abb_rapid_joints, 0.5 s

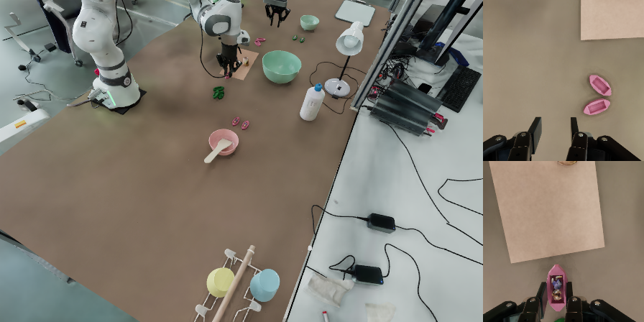R joints 31 20 16 -134 -12 152 -33, 346 -152 45, -1 -1 -100, 100 -1 -1, 25. L joints -24 4 -8 -141 2 145 51, 411 276 128, 0 0 -100, -99 -10 0, 37. Camera 861 -1142 883, -21 53 -82, 89 45 6
T_ROB_R: MoveAbsJ [30.7,19.9,15.5,-134.1,-12.0,151.9,-32.7], vmax, fine, tool0;
T_ROB_R: g_MoveTo 25.1;
T_ROB_L: MoveAbsJ [-23.9,3.9,-8.1,-141.3,1.8,145.0,51.2], vmax, fine, tool0;
T_ROB_L: g_MoveTo 36.6;

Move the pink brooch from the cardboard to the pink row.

T_ROB_R: MoveAbsJ [20.7,15.3,15.1,-140.6,-9.2,154.8,-46.6], vmax, fine, tool0;
T_ROB_R: g_MoveTo 0.1;
T_ROB_L: MoveAbsJ [-26.1,3.0,-8.6,-148.1,-0.3,154.2,34.9], vmax, fine, tool0;
T_ROB_L: g_MoveTo 36.5;
